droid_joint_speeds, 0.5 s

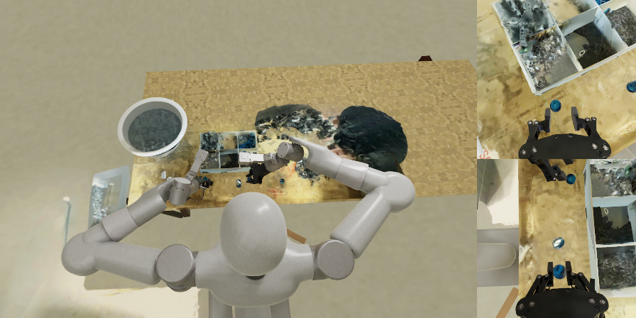R joints 101 47 -103 -108 63 39 41, 373 -18 78, -1 57 -82, 100 1 0, 19. L joints -83 74 89 -133 -122 40 47, 390 179 50, 52 -23 -82, -40 -92 0, 33. Camera -95 45 1158, 46 -2 -89, -5 -100 -1

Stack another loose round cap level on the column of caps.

[-0.01, -0.03, 0.01, -0.01, 0.03, 0.03, -0.05, 0.92, 0.00, 0.00, 0.00, 0.00, -0.06, -0.05, 0.08, 0.53]
